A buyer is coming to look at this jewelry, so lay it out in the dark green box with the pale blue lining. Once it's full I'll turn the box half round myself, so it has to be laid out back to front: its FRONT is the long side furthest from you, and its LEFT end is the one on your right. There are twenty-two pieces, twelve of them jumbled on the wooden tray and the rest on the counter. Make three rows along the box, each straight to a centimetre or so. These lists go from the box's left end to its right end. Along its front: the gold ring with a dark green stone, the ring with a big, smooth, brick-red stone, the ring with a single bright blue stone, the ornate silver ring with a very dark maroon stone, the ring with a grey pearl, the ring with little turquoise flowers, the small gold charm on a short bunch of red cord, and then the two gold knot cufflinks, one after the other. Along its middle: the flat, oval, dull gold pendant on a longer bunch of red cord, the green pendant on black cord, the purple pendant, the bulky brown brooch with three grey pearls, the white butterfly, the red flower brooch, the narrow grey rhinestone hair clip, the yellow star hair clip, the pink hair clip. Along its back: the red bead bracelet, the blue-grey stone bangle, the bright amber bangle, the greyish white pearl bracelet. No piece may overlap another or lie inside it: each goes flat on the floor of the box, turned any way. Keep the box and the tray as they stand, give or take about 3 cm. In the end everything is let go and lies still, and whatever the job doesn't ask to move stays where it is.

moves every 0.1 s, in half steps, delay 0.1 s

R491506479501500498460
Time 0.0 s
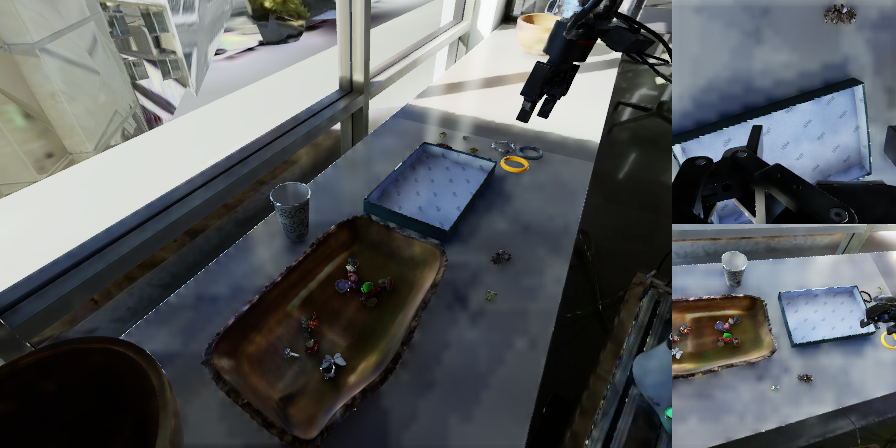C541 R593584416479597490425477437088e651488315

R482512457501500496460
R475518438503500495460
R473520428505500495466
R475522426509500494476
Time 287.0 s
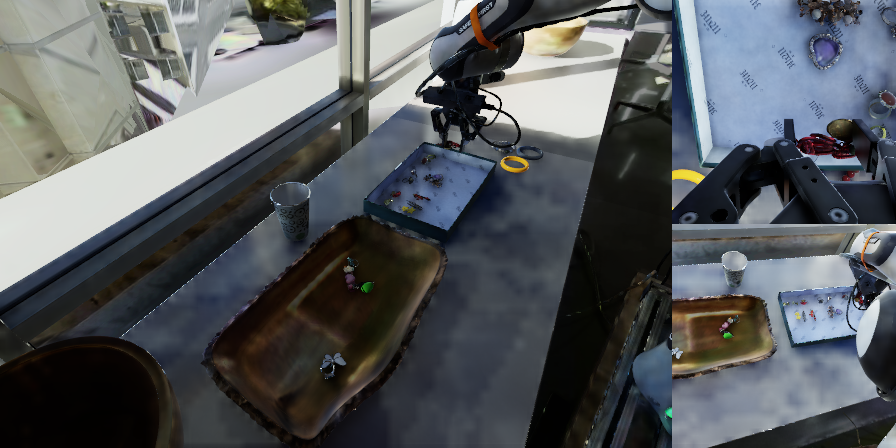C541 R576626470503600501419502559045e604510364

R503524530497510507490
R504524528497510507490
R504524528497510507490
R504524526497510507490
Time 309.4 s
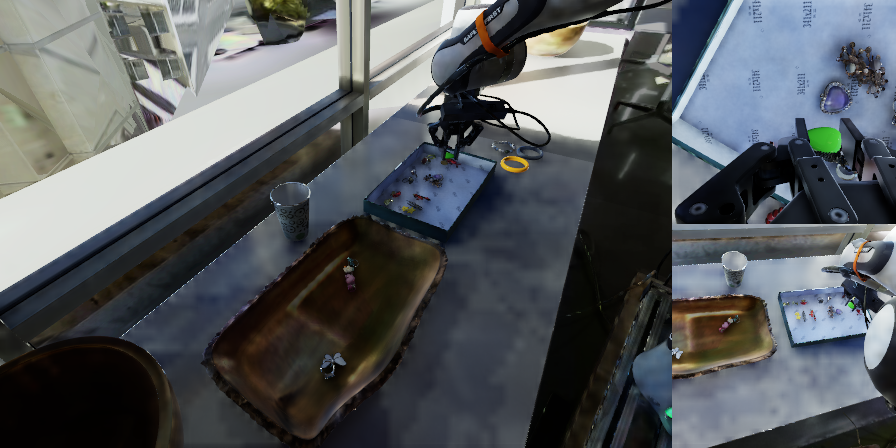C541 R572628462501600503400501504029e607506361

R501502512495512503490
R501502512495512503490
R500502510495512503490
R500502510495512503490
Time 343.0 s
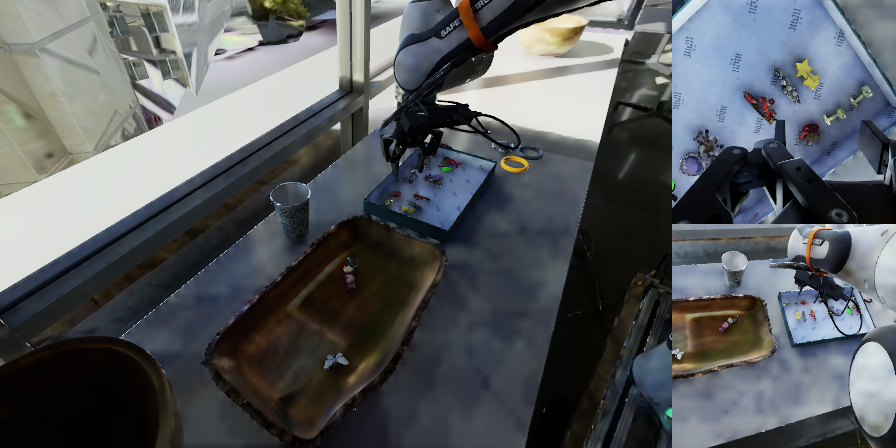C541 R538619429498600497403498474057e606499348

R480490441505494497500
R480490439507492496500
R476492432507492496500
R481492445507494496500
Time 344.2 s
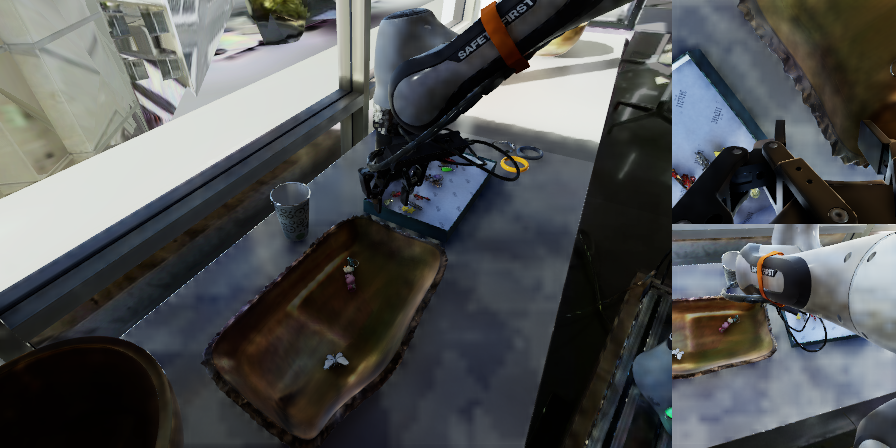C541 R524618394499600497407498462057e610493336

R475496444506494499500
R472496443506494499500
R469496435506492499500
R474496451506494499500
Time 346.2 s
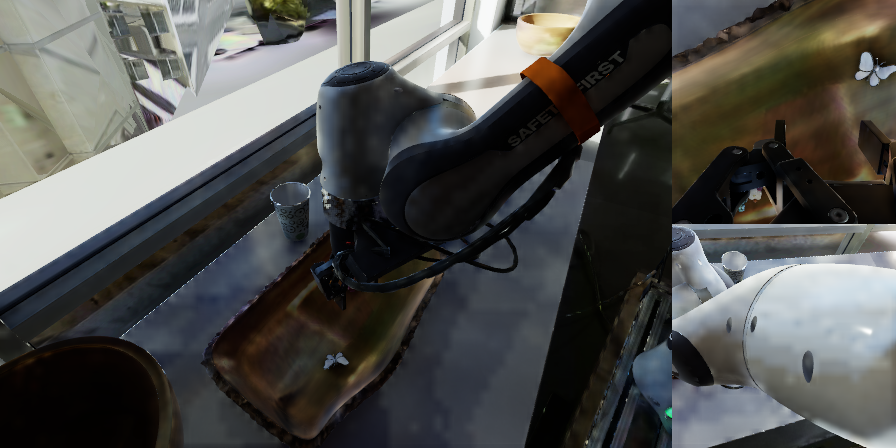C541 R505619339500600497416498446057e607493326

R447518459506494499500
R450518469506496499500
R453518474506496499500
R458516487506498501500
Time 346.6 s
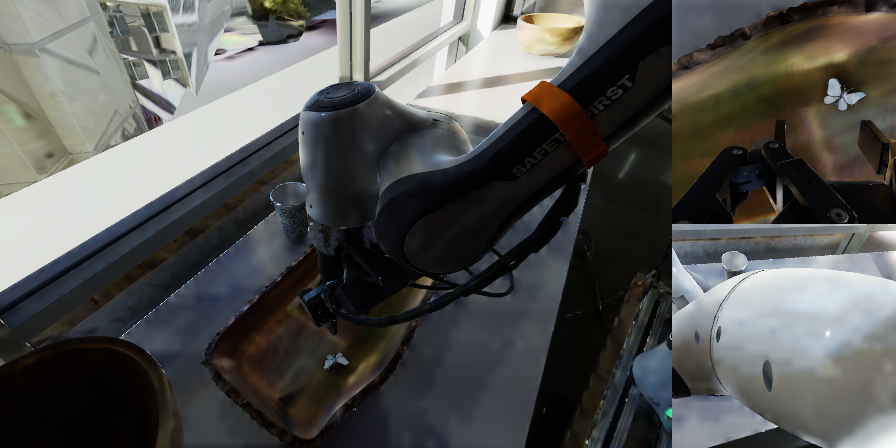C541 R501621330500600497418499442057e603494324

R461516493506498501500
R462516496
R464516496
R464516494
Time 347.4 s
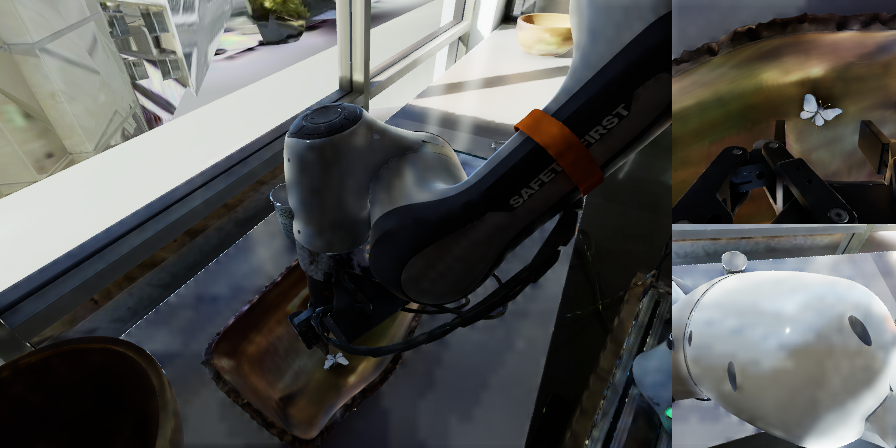C541 R498624324500600498420499441057e600496323

R470512505
R471510509
R472508511
R474508510
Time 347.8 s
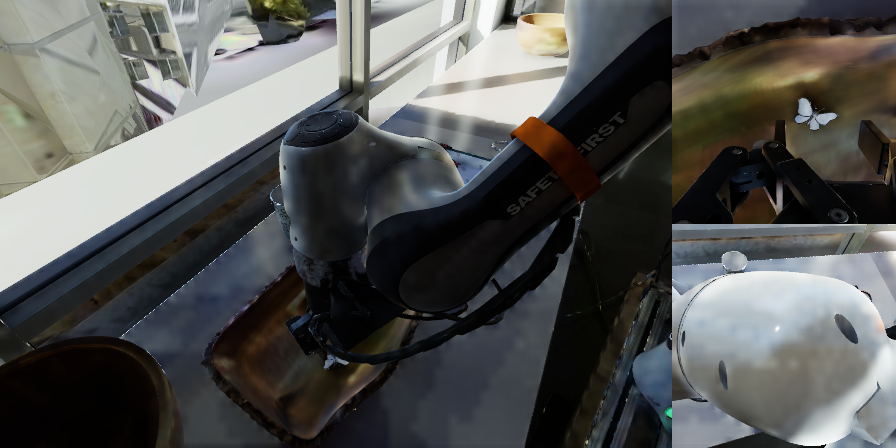C541 R497624323500600498420499440057e598496323

R474508510
R478508509
R483506506
R491504504
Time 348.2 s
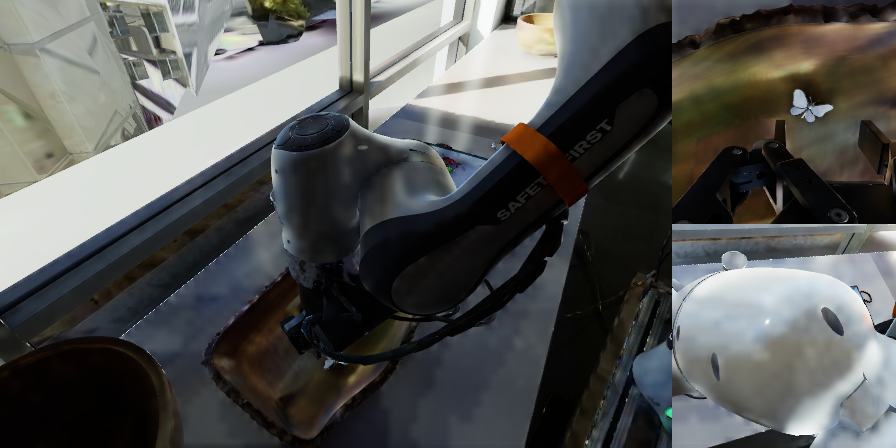C541 R494625324500600500420500441057e597497323

hold
R505498503
R507496503
R509496502
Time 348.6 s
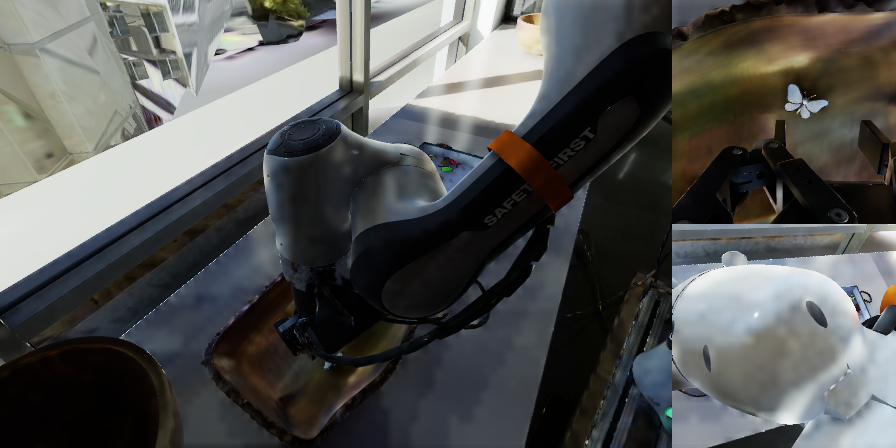C541 R493626324500600500419500441057e595498324

R509496502
R508494500
R508494500
R506494501
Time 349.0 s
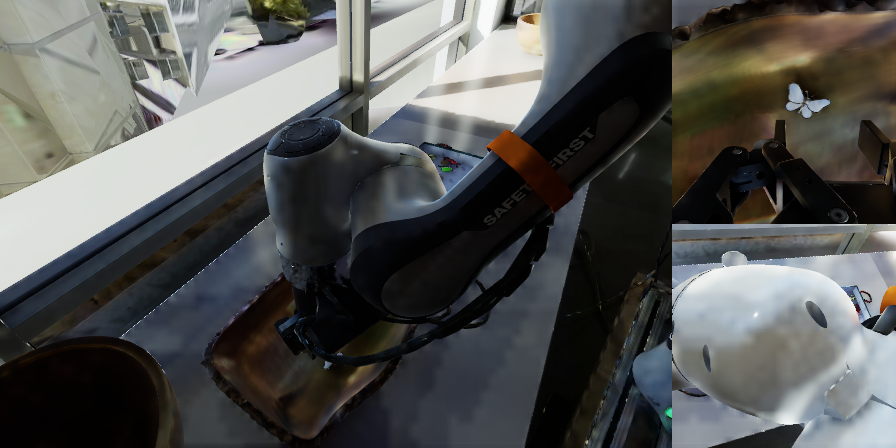C541 R493626325500600500419500441057e595498323

R506494501
R504496501
R504498499
hold
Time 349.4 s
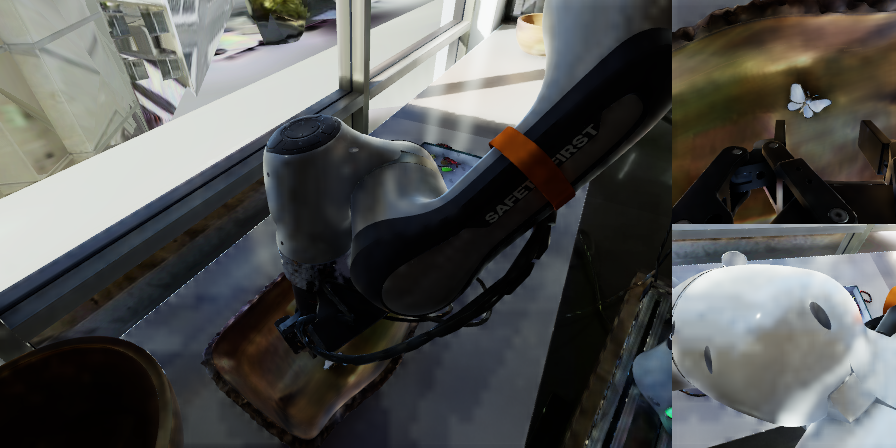C541 R494625325501600500419501441057e596498323

R504502499
R504502499
R504502499
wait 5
R500524500499496502500
R502544500
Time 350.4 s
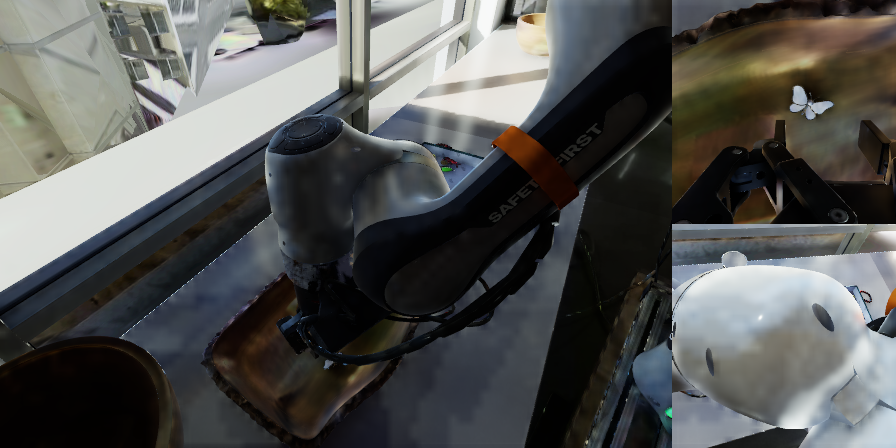C541 R495625325501600501419501441057e596498323

R500546500499494502500
R494554501499494502500
R488554501499494502500
R486552501499494504500
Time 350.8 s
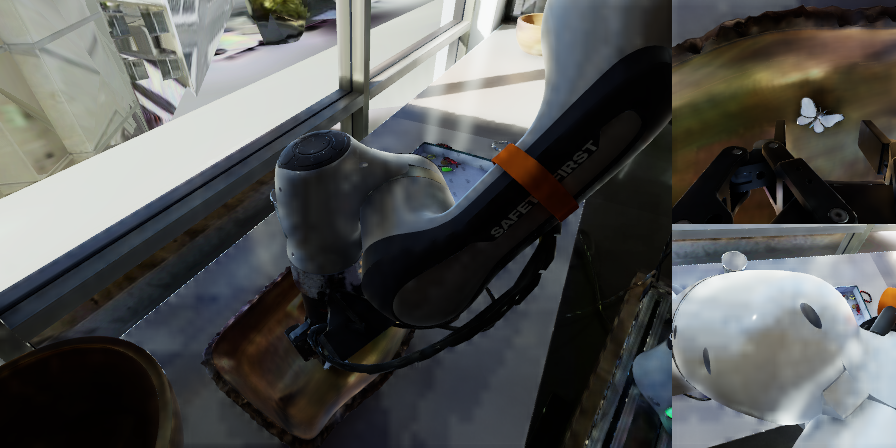C541 R497630324502600500420501439057e595499324

R484548502499494504500
R486540503501496504500
R484536504
R484532504
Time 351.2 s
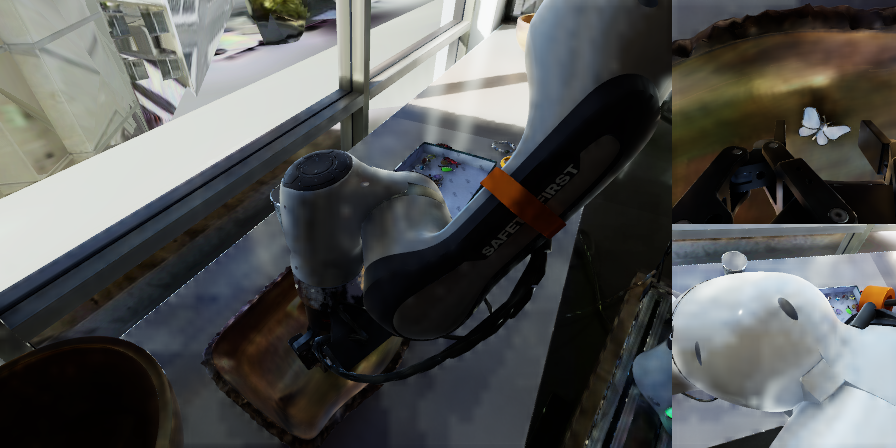C541 R497635324501600500421501438057e592500324

R484530504
R484528502
R484528502
R486526501
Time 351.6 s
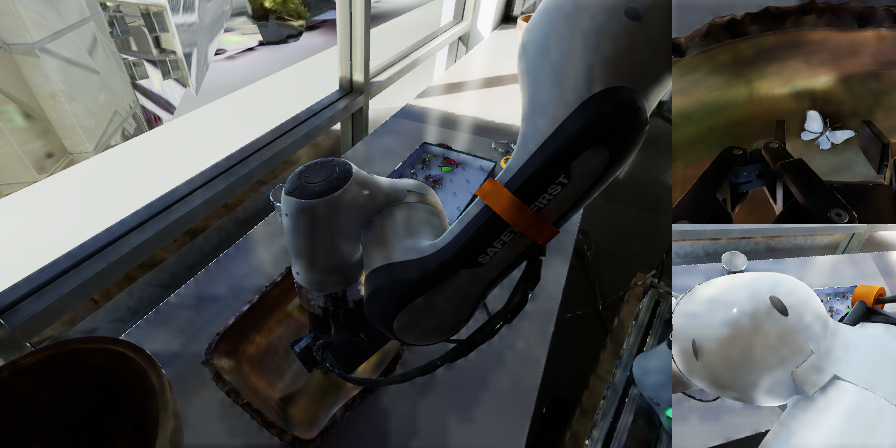C541 R497637324501600500422501438057e591501324

R488524501
R488520503
R488518503
R486514501
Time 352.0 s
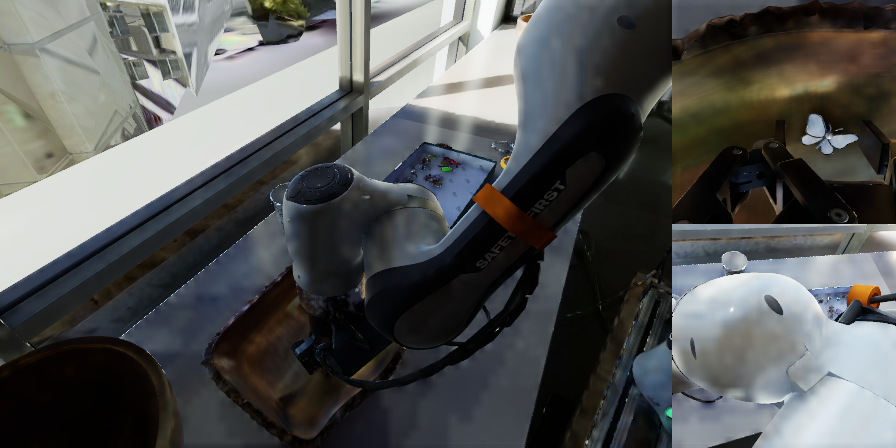C541 R497639324502600500422501438057e591501324

R486514501
R486514501
R486514501
R488514501
R490510500
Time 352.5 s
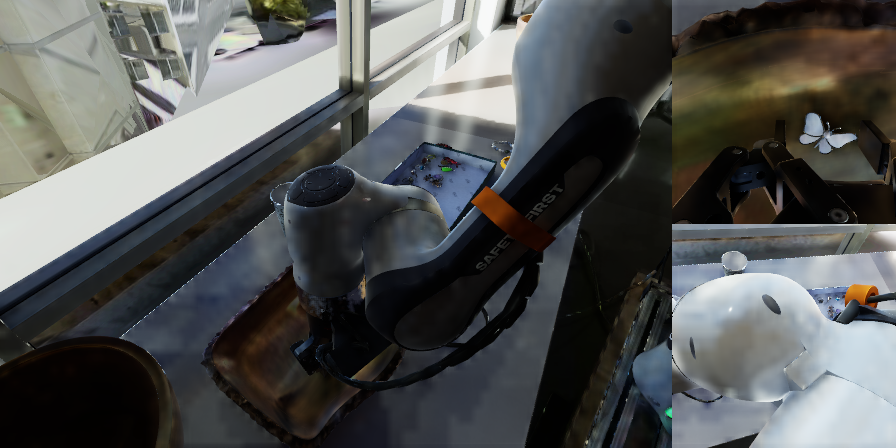C541 R497639324500600500422500438057e590502324

R492506502
R494500501
R494496501
R494498501
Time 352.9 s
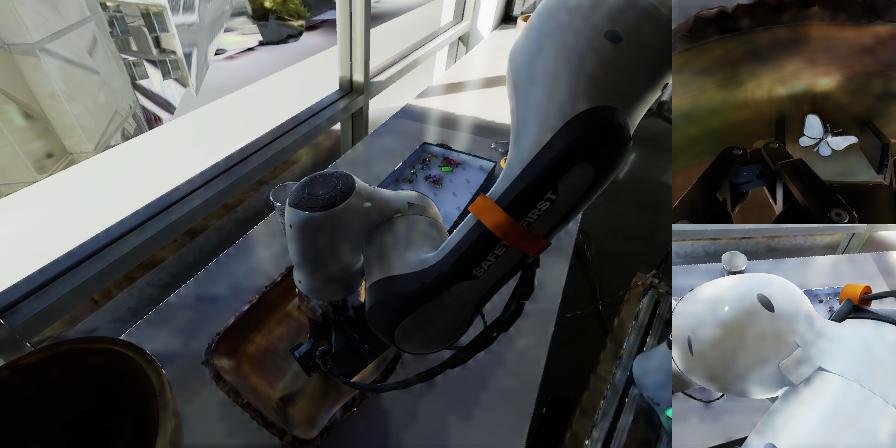C541 R496641325500600500422500437057e589502324

R496498499
hold
hold
hold
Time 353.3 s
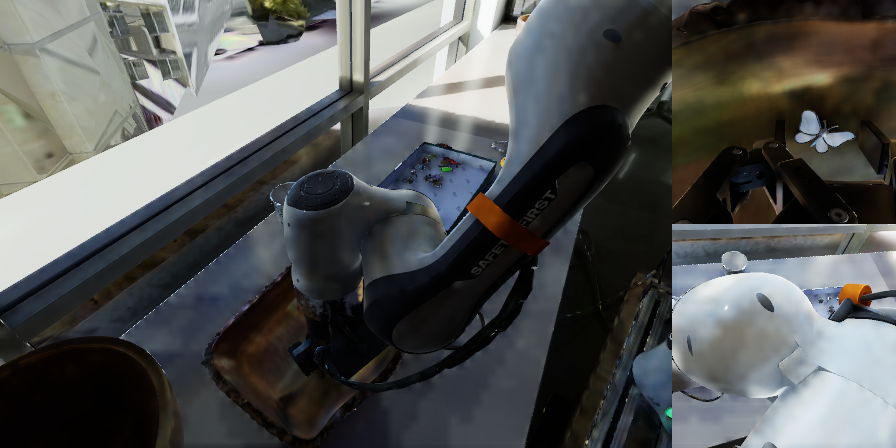C541 R495640324499600500422500437057e589502324

hold
hold
R502498501500500498460
R502498501500500498460
R502498501500500498460
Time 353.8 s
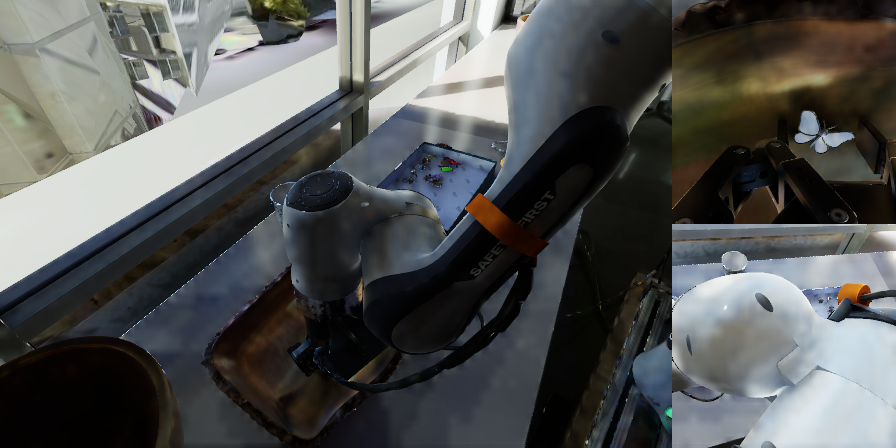C541 R495640324499600500422499437044e589503324

R506502501500500498460
R506502501500500498460
R506502501500500498460
R504502501500500498460
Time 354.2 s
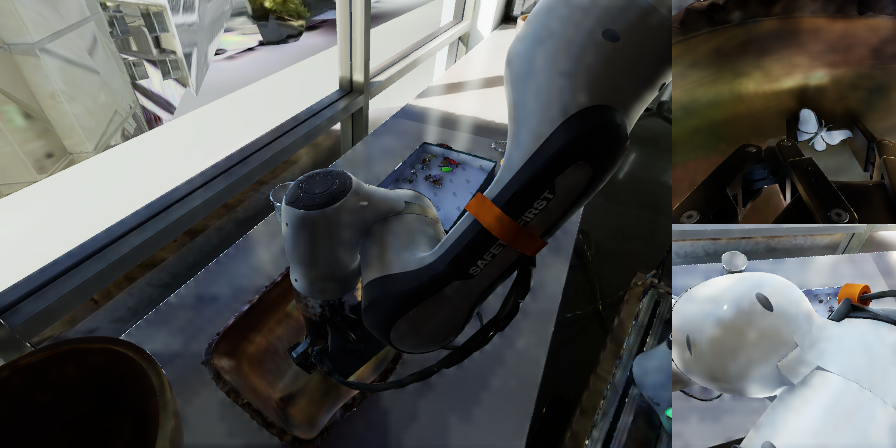C541 R495640324499600500422500437043e589503324

R504502501
R504502499
hold
hold
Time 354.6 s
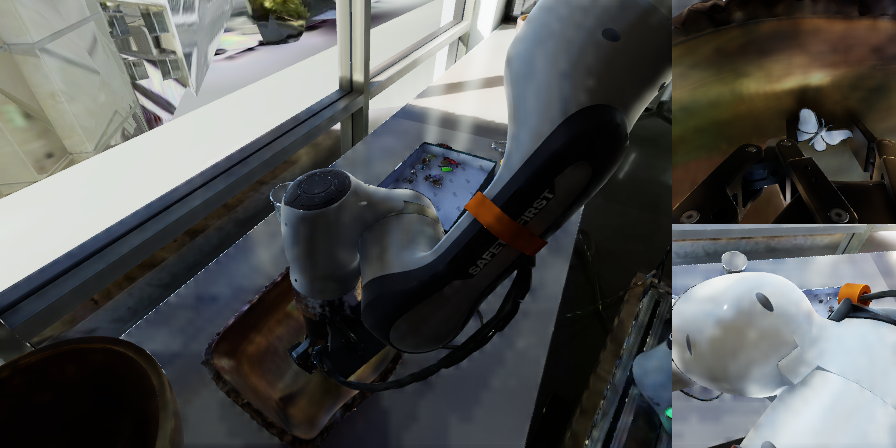C541 R495640325500600500422500437043e589502324

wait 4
R504476499
R504452499
R509436512
R510422524
R516426543499504504490
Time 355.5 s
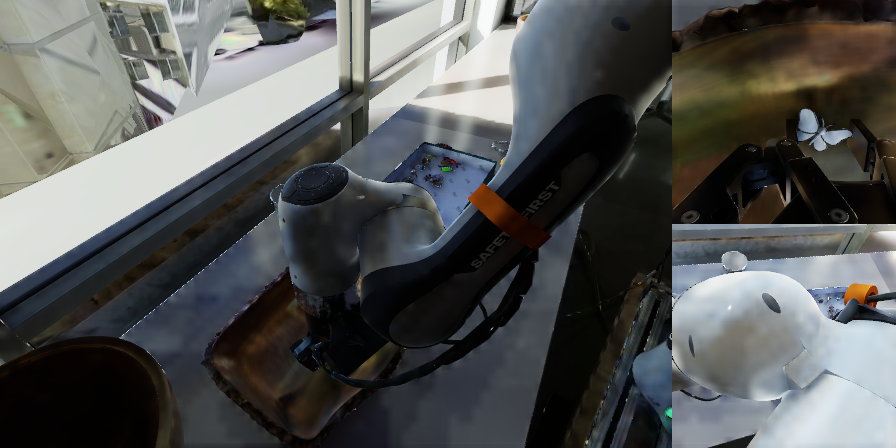C541 R497637325502600501422502438043e591501324

R526436560497508505490
R534452568497510505490
R540462569497512505490
R542468564497512505490
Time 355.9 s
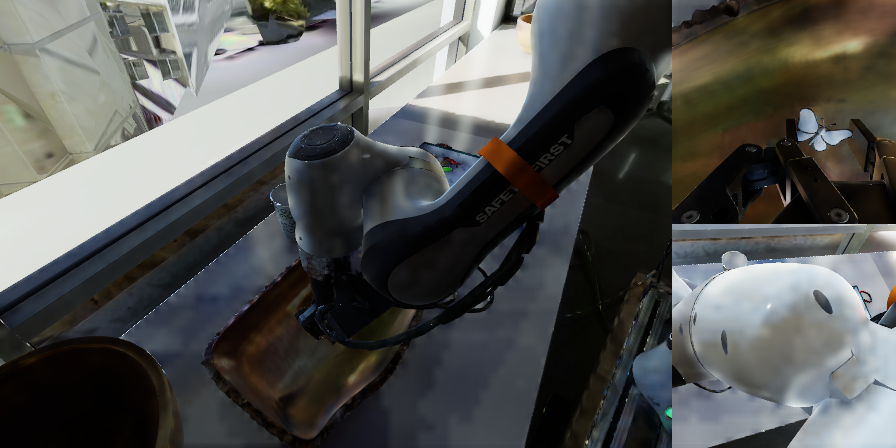C541 R499631335503600502419503441043e596498326

R541468562496512507490
R542470566496514507490
R543470572496514507490
R544470576497514507490
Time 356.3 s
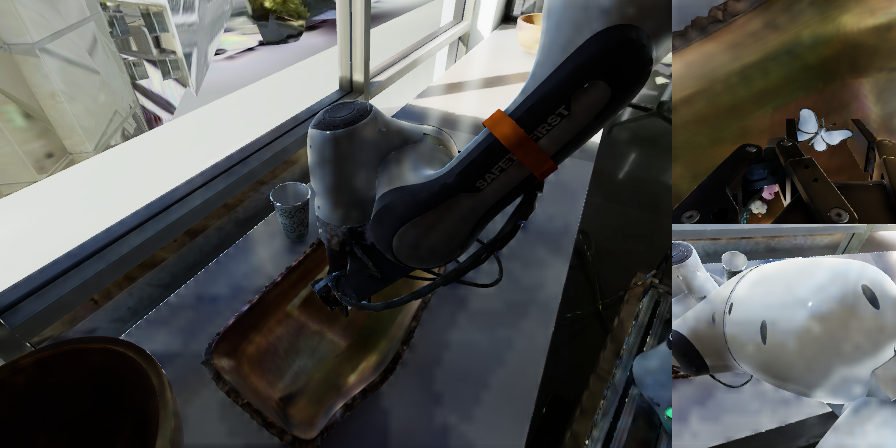C541 R506629348503600501415504448043e600496328

R534472560497512507490
R534472558498512509490
R534474560498512509490
R539474569498514509490
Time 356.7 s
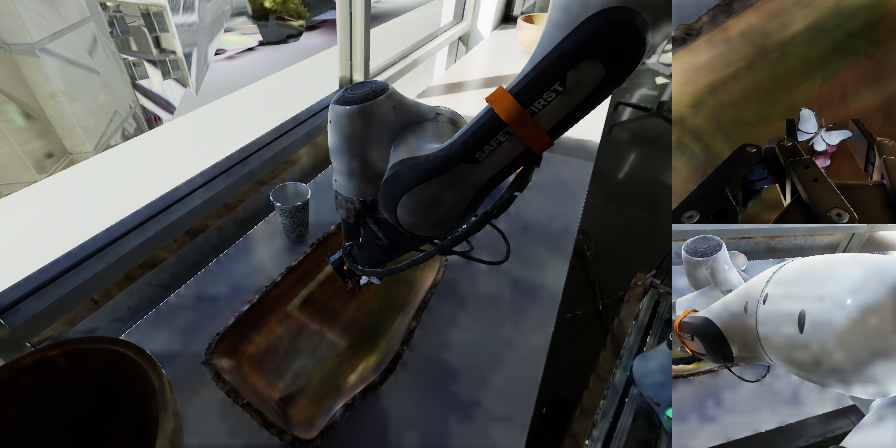C541 R511628358504600501412504454043e603495330

R532476558496512509490
R533476562496512509490
R533478564498512509490
R535478572498514509490
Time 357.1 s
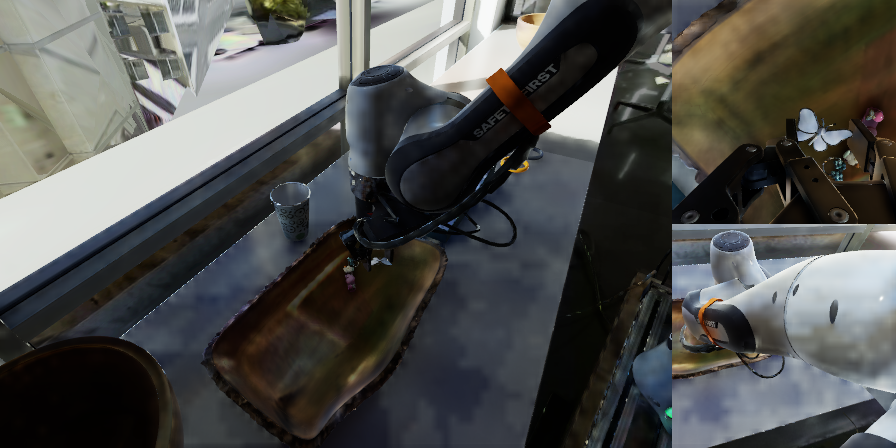C541 R518628370504600501408504461043e606494332

R528480559498512509490
R528480561498512509490
R531480565498512509490
R533480572498514509490
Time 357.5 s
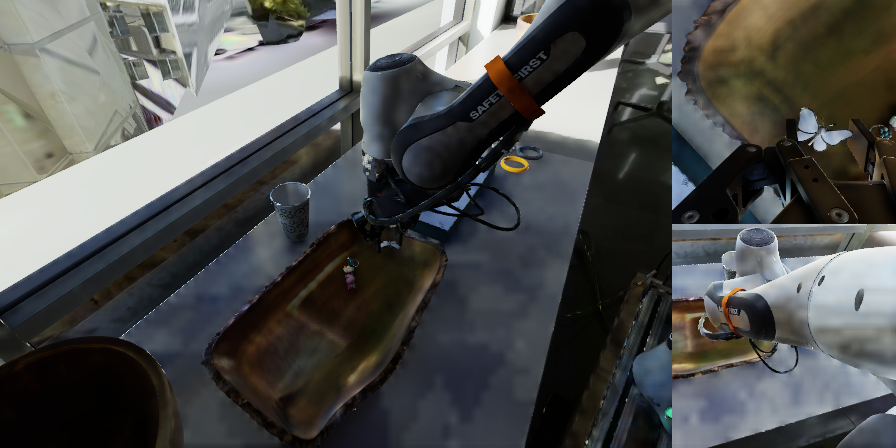C541 R523627380504600500406504467043e607494334

R526480560500512508490
R527480564500512508490
R525480566500512508490
R528480576500514510490
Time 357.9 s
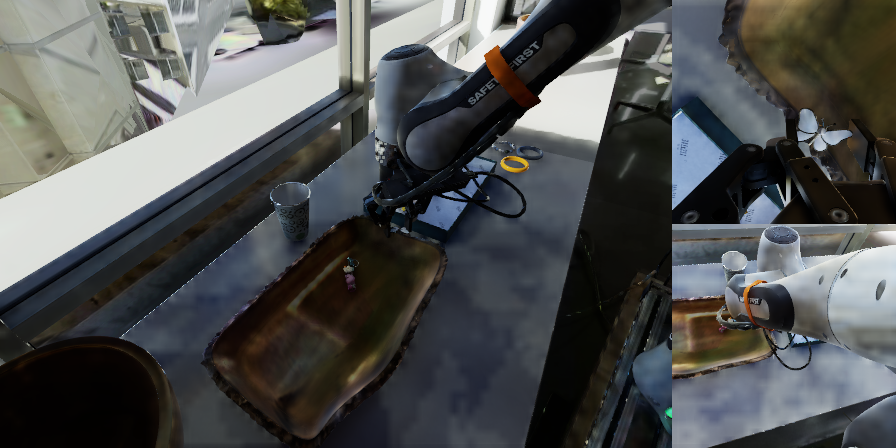C541 R530628391504600500403504475043e608494336

R519480565500512510490
R517480572500512510490
R516482576500512510490
R517486584500514508490
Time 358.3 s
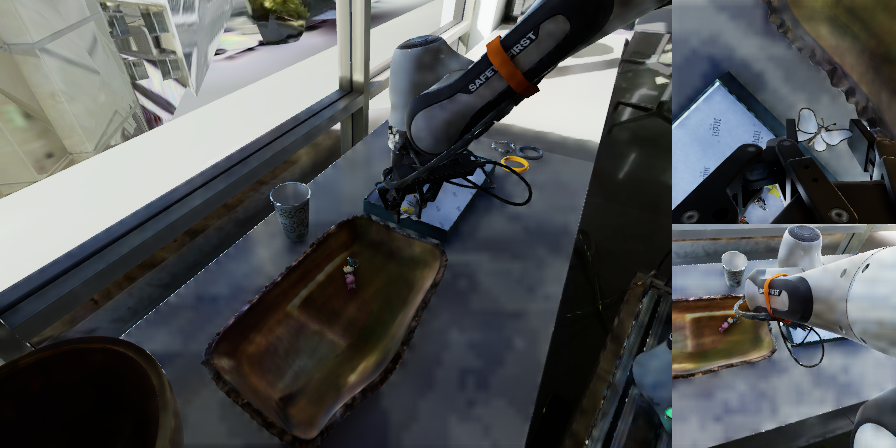C541 R535627400504600500402504481043e609494338

R513490573500510508490
R514494577499512506490
R515496581499512506490
R518496588499514506490
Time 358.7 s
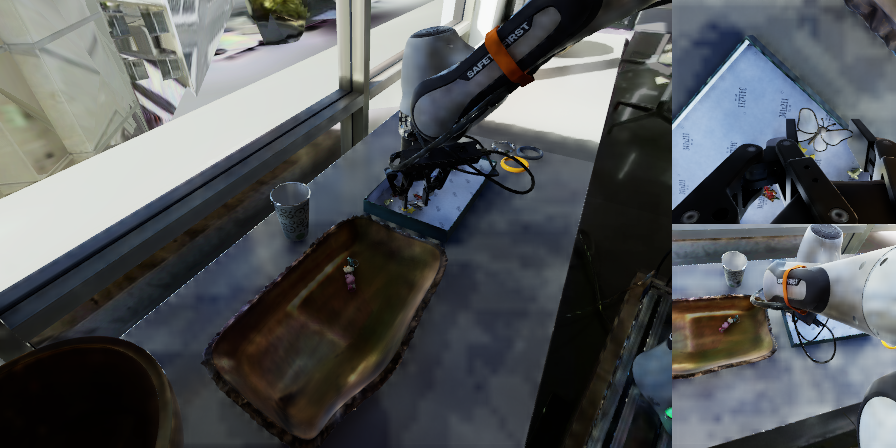C541 R541627412502600500401502489043e610495342

R512496577499512506490
R514496579499512506490
R515498583499512506490
R516500589499514506490
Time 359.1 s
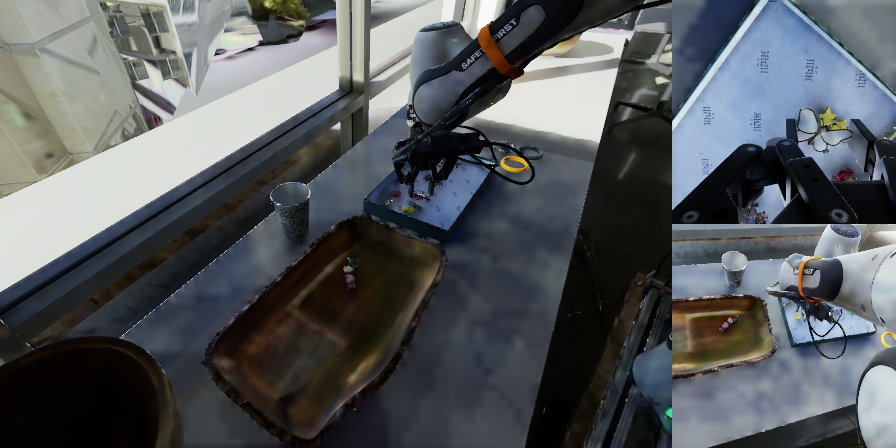C541 R547627423502600500400502496043e608497345

R512498579501512504490
R511500573501510504490
R505500565501508506490
R501500557499506506490
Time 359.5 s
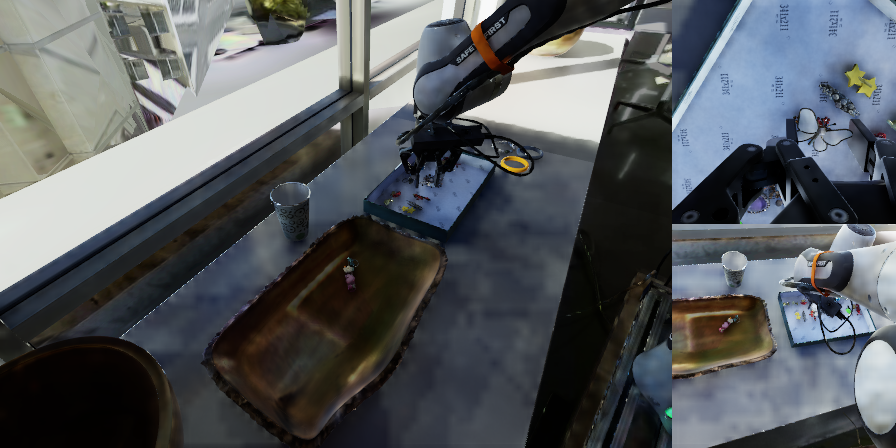C541 R551628431503600500400503502043e607499349

R496496544499504506490
R495496540501504506490
R492496537501504506490
R492496535501504506490
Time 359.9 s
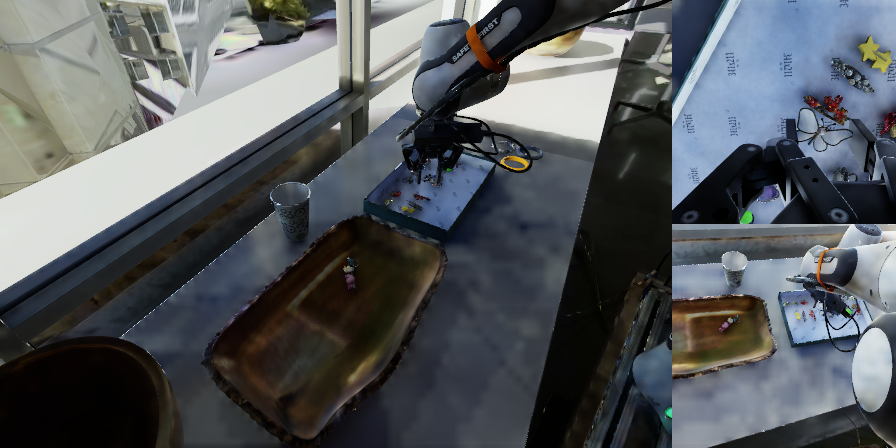C541 R553630437503600499400503505043e606501351

R494498534501504506490
R493498532501502506490
R493496532501502506490
R493496532501502506490
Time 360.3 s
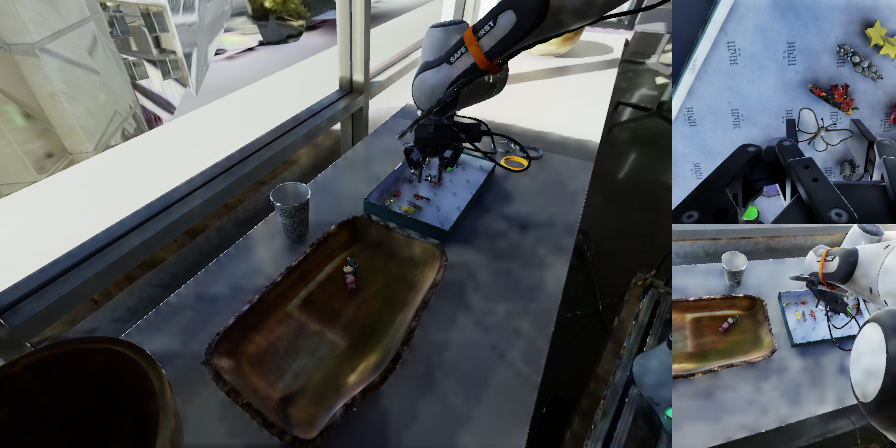C541 R555631440503600500400503507043e605502353

R490494529501502506490
R489492523499502506490
R488490519499500506490
R485490516502500508490
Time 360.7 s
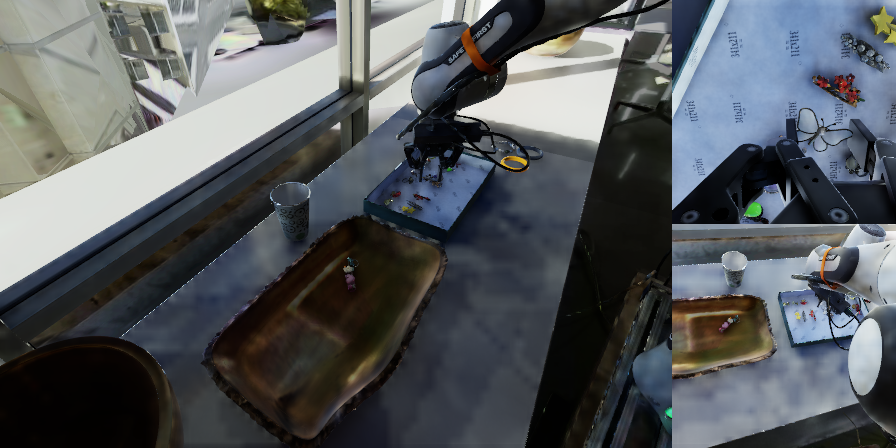C541 R555632441503600499400503508043e604503354

R485488516502500508490
R485490516502500508490
R489490515501498506490
R493494512
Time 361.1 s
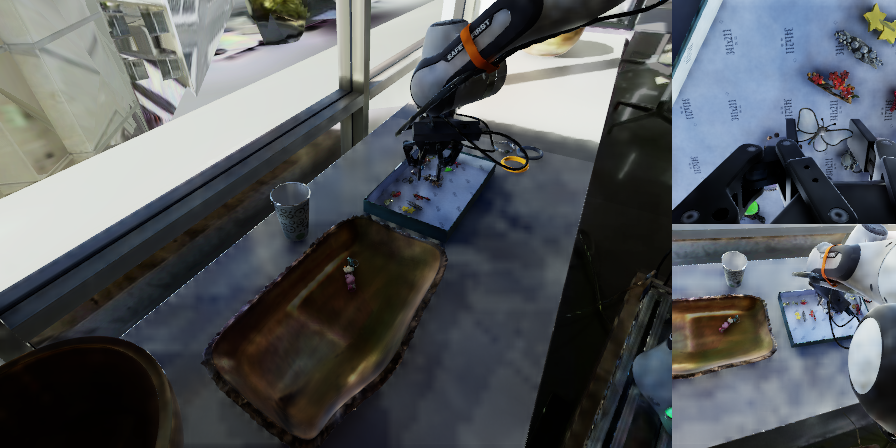C541 R554631442501600499400501508043e604503354

R495498505
hold
hold
hold
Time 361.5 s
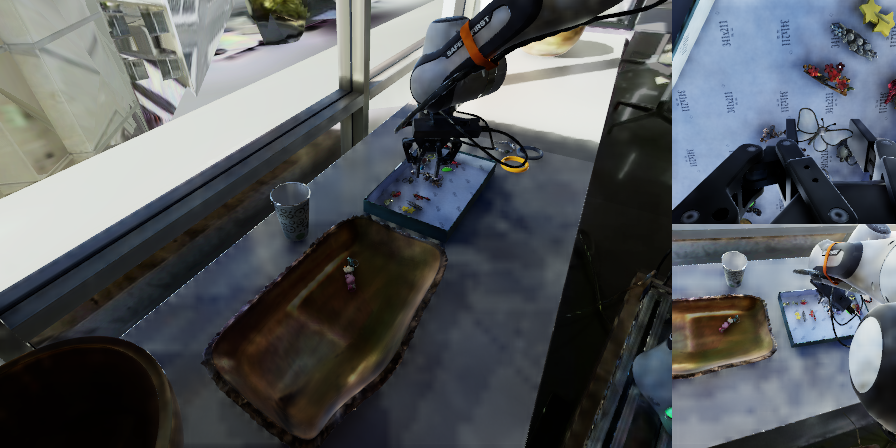C541 R554630443500600499400500507043e604503354

hold
hold
hold
hold
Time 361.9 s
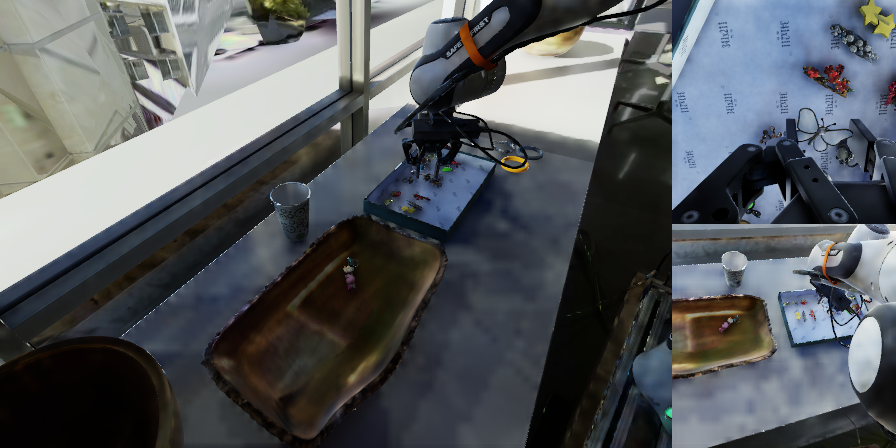C541 R554630443500600499400500507043e604503355

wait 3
R500518502502506500490
R500534502502510500490
R502536501502512500490
R502542500500512500490
R504540499500512500490
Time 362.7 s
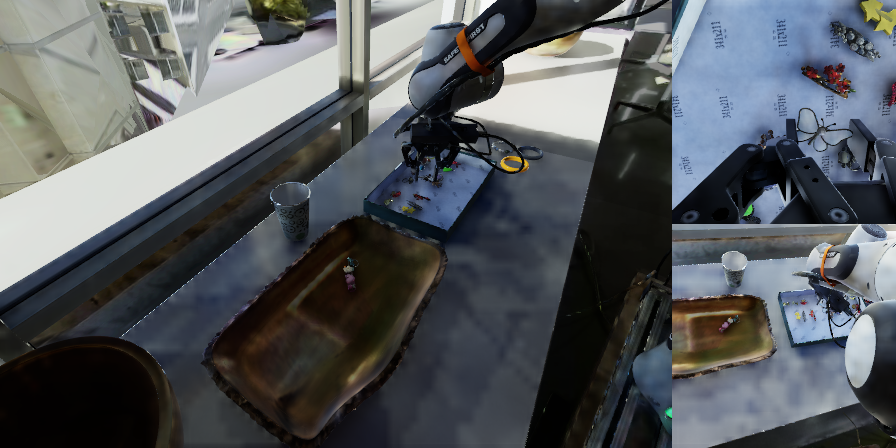C541 R553633443500600500400500510043e603504356

R502536500500512500490
R502530500502512500490
R502526500502510500490
R500522498502508500490
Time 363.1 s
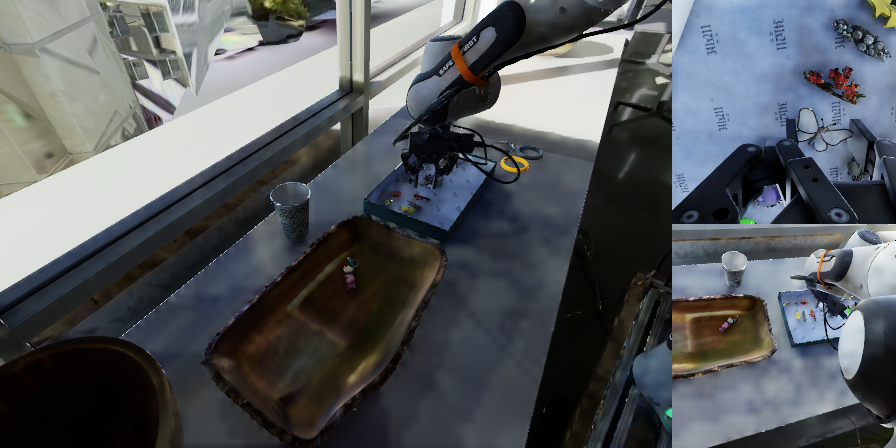C541 R554639444500600500401500514043e601507357

R501518498
R501516498
R501514498
R501512496
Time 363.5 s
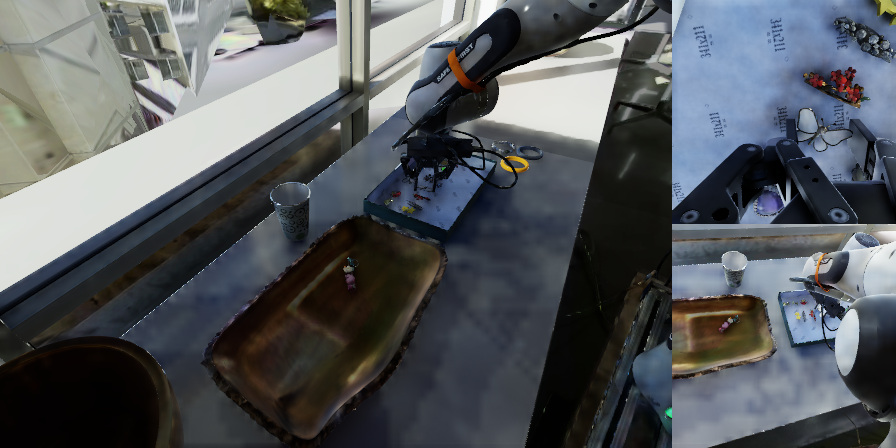C541 R554641444500600500401500515043e600508358

R503510495
R503508495
R503506495
R503504495
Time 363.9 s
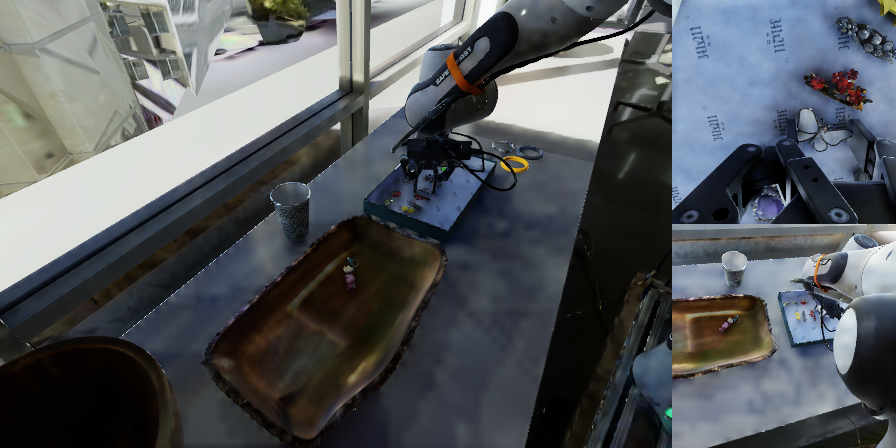C541 R554642444500600500401500515043e599508358

R503504495
R503502495
R505502495
R503500495
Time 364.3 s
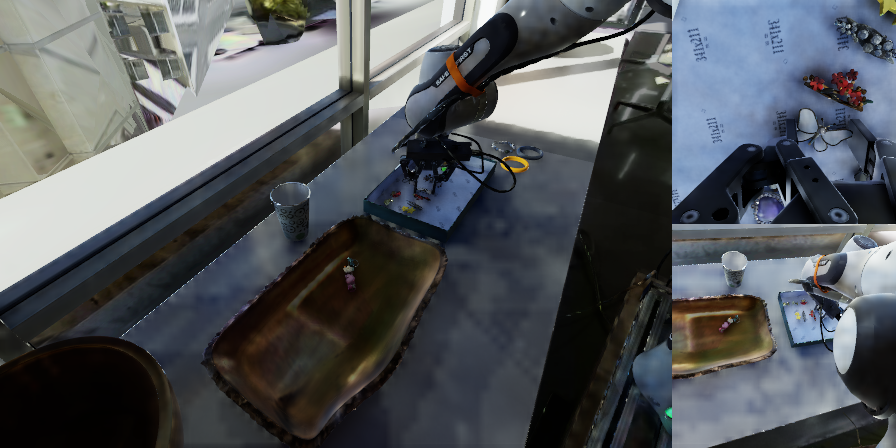C541 R554643444500600500401500516043e599508358

R503500495
R503500495
R503500495
R503500495
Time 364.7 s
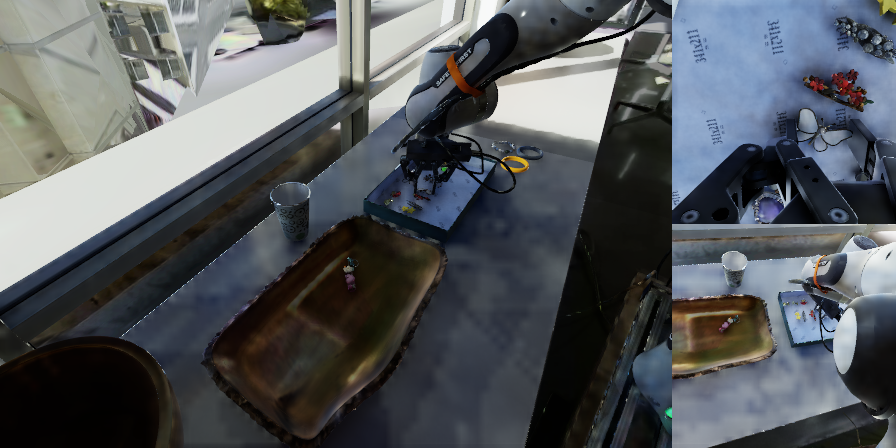C541 R554643444500600501401500517043e599508358

R503500495
R503500495
R503500495
R503500495498498500514
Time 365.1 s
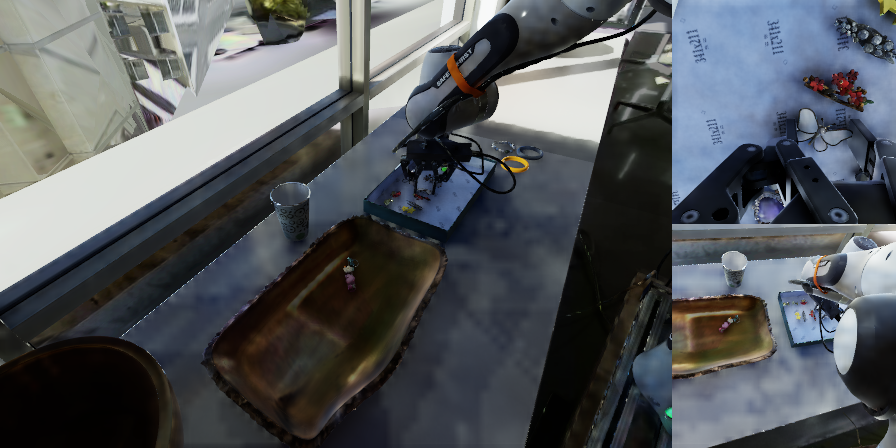C541 R554643444500600501401500517043e599508358

R503500495498498500509
R503500497498498500509
hold
R498496500
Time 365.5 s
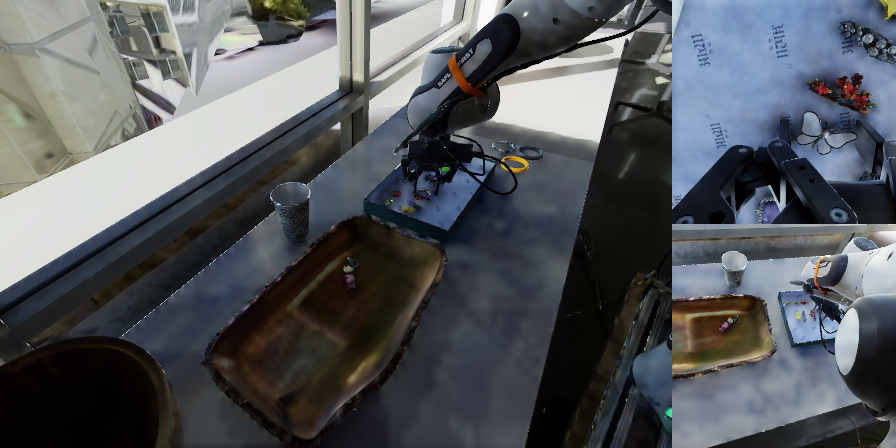C541 R554643443500600500401500517051e600508358

R499496502
R499496502
R499496502
R498496500
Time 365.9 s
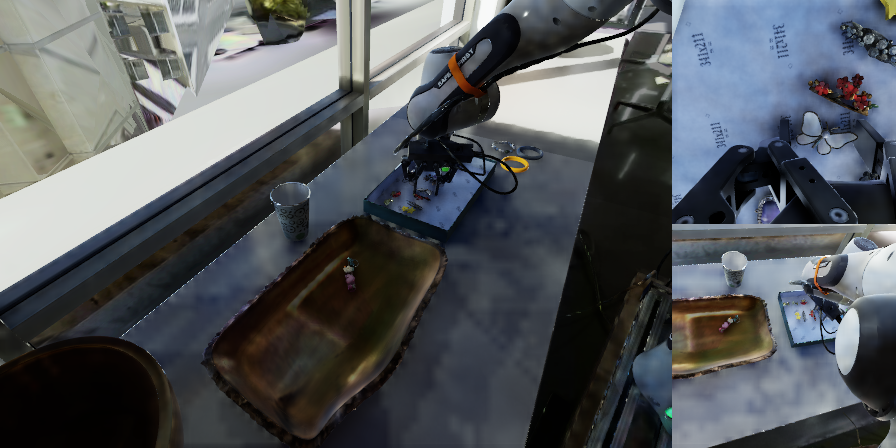C541 R554643443500600500401500516051e600508358

R498496500
R498496500
R498496500
R498496500
R498472500
R500450500
R496432493
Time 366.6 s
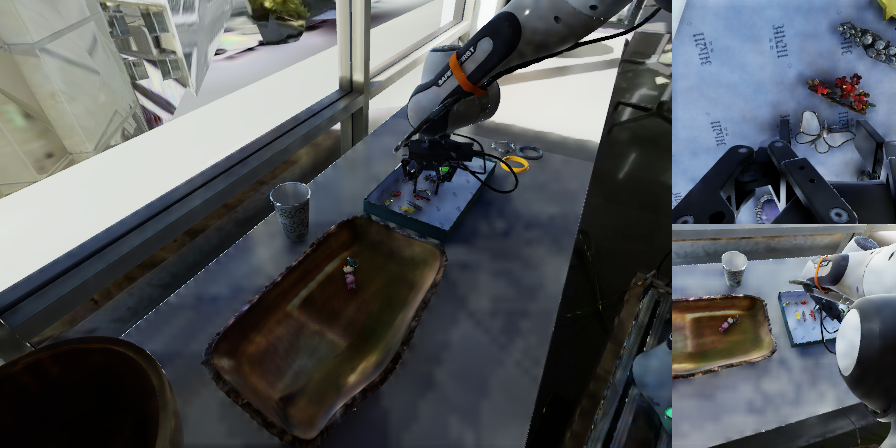C541 R554642443499600500401499516051e600507358

R493422487500498498500
R485430471501482496500
R478444458503466495500
R470460443505452495524
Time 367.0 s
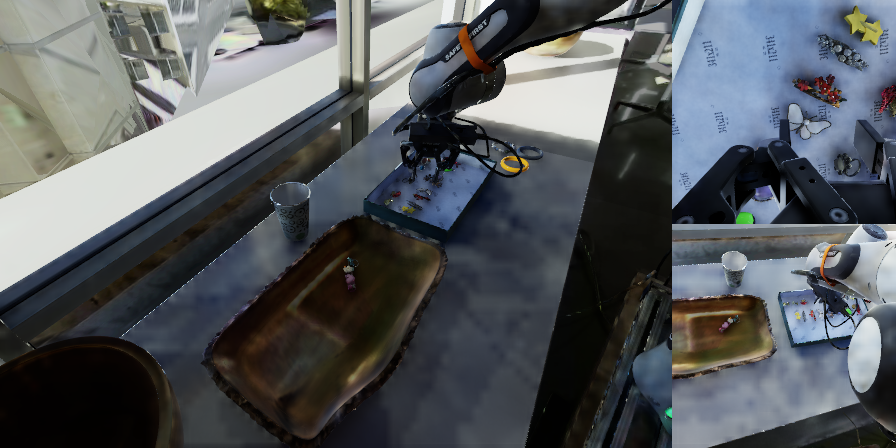C541 R551631441497600498401497512051e604503354

R469474435505446495524
R470482431504444493521
R470484431504444493511
R470486433503444495500
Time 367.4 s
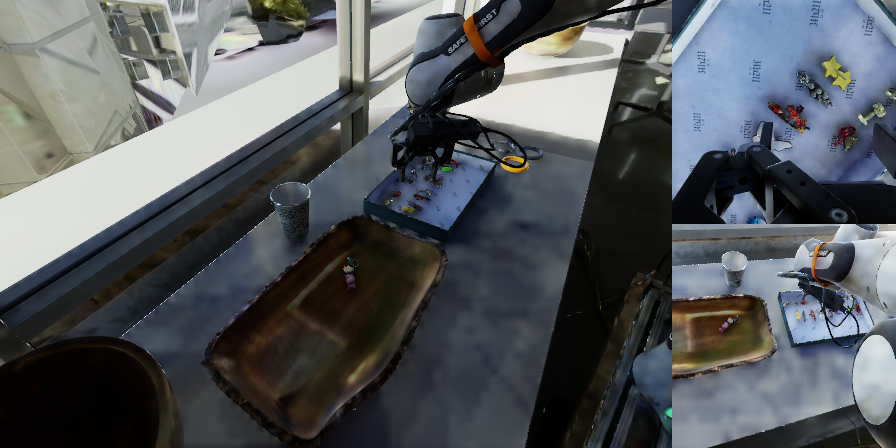C541 R545626431497600499401497486075e606499349

R470488433503444495500
R471490435505444495500
R471490435505444495500
R469492435505442495500
